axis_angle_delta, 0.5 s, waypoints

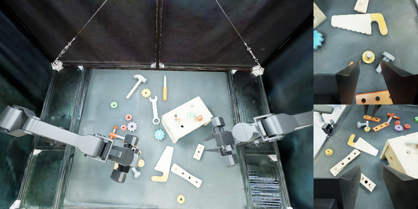R -53 -210 185, -15 69 -70, 98 21 0, 33. L -109 90 86, -14 -49 -86, -96 28 -1, 35. Camera -158 2 889, 37 -1 -93, 0 -100 1

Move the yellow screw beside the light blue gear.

right position: 0.0 0.0 0.0; rotation: 0.09 0.67 -0.74 0.2; gripper: 3.4
left position: -0.4 -1.7 -3.1; rotation: 0.44 -0.27 0.86 0.3; gripper: 2.7
